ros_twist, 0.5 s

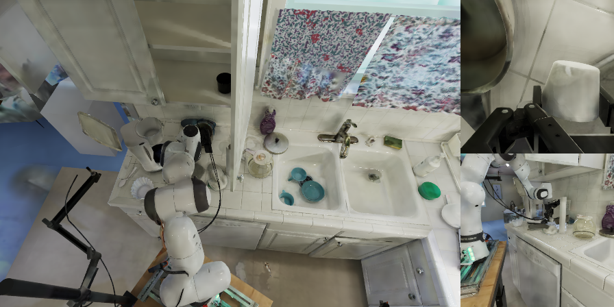R 547 442 255, 14 19 -97, -69 -68 -23, 54. Camera 5 -142 1517, 45 27 -85, 52 -85 0

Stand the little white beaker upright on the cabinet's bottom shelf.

twist: {linear: {x: 0.000, y: -0.001, z: 0.009}, angular: {x: 0.02, y: -0.01, z: -0.02}}
gripper: {position: 0.014}
